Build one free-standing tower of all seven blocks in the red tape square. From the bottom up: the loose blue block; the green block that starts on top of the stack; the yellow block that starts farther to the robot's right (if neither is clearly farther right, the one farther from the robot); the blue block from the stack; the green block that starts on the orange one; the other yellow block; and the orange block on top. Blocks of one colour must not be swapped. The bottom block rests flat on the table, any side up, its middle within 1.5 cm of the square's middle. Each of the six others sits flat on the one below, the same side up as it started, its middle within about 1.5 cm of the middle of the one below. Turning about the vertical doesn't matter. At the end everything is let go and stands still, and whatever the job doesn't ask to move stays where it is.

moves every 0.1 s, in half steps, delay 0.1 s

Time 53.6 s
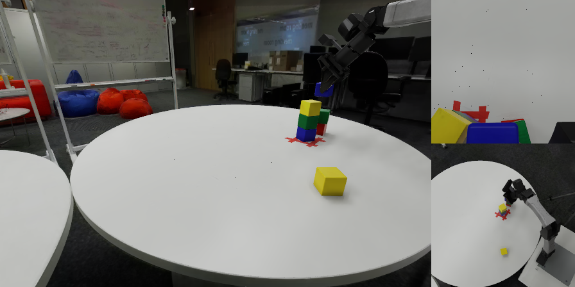C523 R596536448453575546572502569047

R481466484507552504490
R485472490509548504490
R488468493514544505490
R491470490514544505490
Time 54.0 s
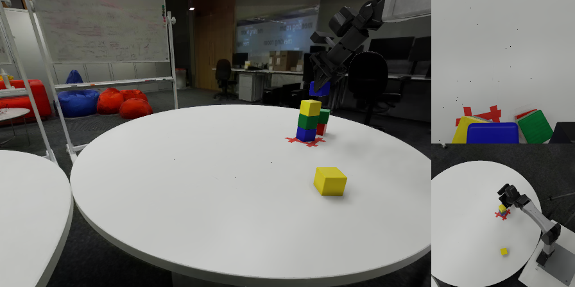C523 R589536442466577554585501552047

R486464487514536507490
R488456495517526508490
R494454500517522508490
R496456499517520508490
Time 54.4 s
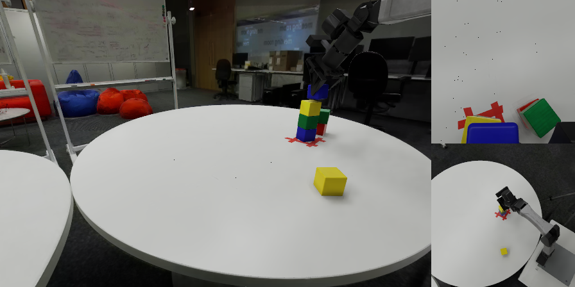C523 R586537439475578557591499541047

R498460499516520506490
R495464495514518507490
R490464492514516507490
R490464492515514508490
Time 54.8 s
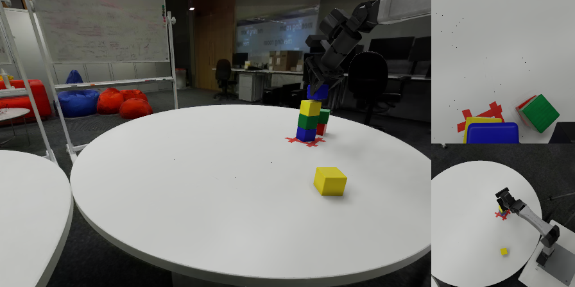C523 R585538438480578560594498534047

R495462497515512508490
R501458502515510508490
R502454508515508508490
R504454507515506508490
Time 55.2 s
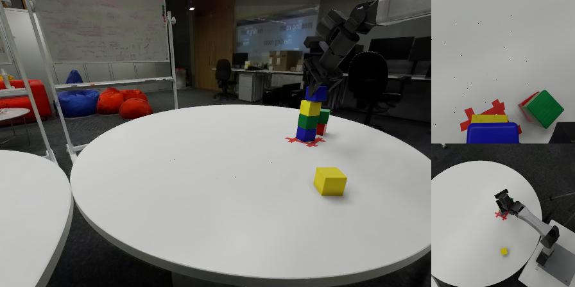C523 R584539437482578560595498531047

R502454508515504508490
R502454506515504508490
R499460504512504507490
R501472504510502506490
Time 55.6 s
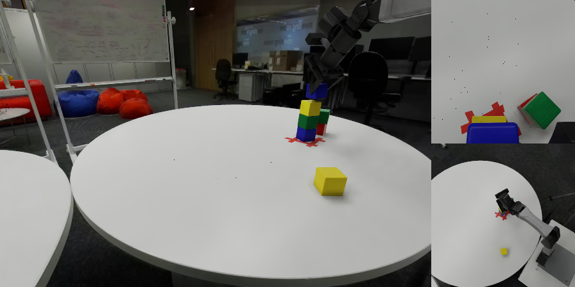C523 R584535437481575563596499530047

R501492504
R501508502
R499516498
R499514498
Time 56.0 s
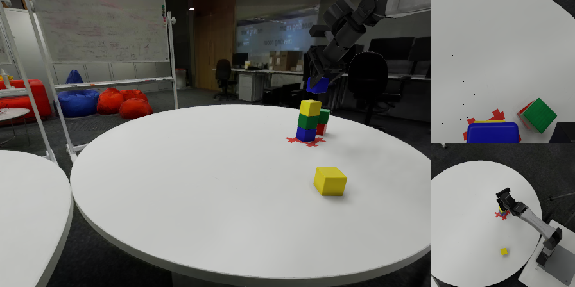C523 R584531438480572567596500529047

R500512500
R500508500
R498508501
R498508501
R498506501
R500506500
R490516503
R485522504
R481528507
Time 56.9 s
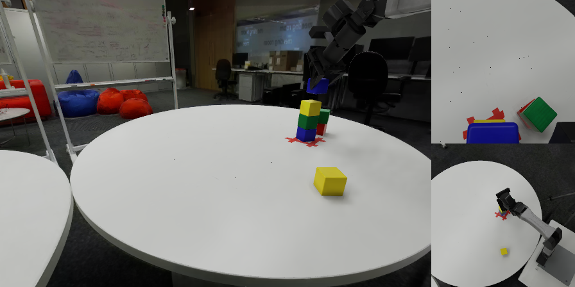C523 R584533438480572566596500529047

R483522505
R488520503
R495516503
R497518505
